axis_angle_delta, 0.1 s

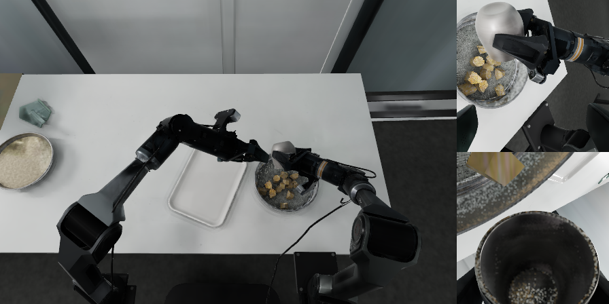R 383 -204 122, 57 71 -41, -42 68 59, 75. L 315 -95 245, -5 -77 -63, -32 -59 75, 93. Camera 22 -47 926, 41 2 -91, 1 -100 -1

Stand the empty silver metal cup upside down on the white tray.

right position: -1.3 0.8 0.5; rotation: -0.34 -0.72 0.61 9.3; gripper: 3.3
left position: 0.0 0.0 0.0; rotation: 0.10 0.86 0.51 0.1; gripper: 9.4
